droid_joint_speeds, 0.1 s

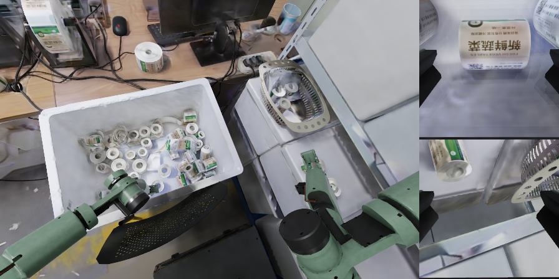R joints 29 86 -16 -99 101 116 7, 387 -320 430, 37 -72 -58, 92 22 32, 74. L joints 10 72 12 -69 -95 64 -58, 521 208 52, -6 0 -100, -10 -99 1, 75. Camera 424 89 880, 27 -28 -92, -35 -92 17

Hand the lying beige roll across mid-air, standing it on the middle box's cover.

[0.00, 0.00, 0.00, 0.00, 0.00, 0.00, 0.00, 0.00, -0.06, 0.01, 0.11, 0.03, -0.11, -0.06, 0.05, 0.00]
